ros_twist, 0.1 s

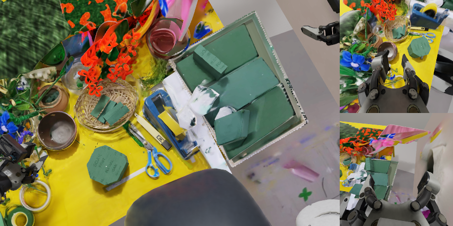R 447 -473 383, 81 21 -55, 27 -96 3, 121. L 398 289 199, 40 -70 -60, -87 -50 1, 30. Camera 180 4 1281, 18 -7 -98, -35 -94 0

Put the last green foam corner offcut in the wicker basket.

right_twist: {linear: {x: 0.000, y: 0.000, z: 0.000}, angular: {x: 0.00, y: 0.00, z: 0.00}}
right_gripper: {position: 0.121}
left_twist: {linear: {x: 0.001, y: 0.023, z: 0.007}, angular: {x: 0.00, y: 0.00, z: 0.00}}
left_gripper: {position: 0.031}
